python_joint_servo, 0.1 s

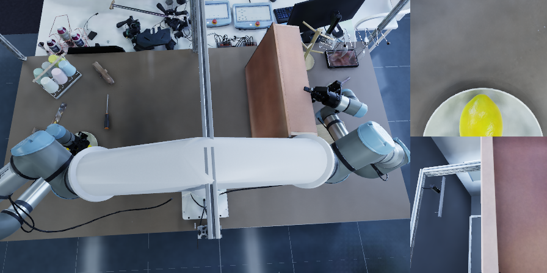R joints 71 -87 73 71 112 147, 436 -534 408, 34 92 19, 0 20 -98, 16. L joints -54 -61 -108 -133 -125 74, 294 688 103, 0 0 -100, -86 51 0, 87. Camera -170 -5 1633, 31 -1 -95, -6 -100 0
right.servo_j([1.238, -1.519, 1.281, 1.240, 1.954, 2.559])
right.gripper.move(0.016)
left.servo_j([-0.937, -1.068, -1.892, -2.316, -2.180, 1.283])
left.gripper.move(0.087)

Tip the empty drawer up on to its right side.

right.servo_j([1.238, -1.513, 1.280, 1.248, 1.957, 2.559])
right.gripper.move(0.048)
left.gripper.move(0.086)
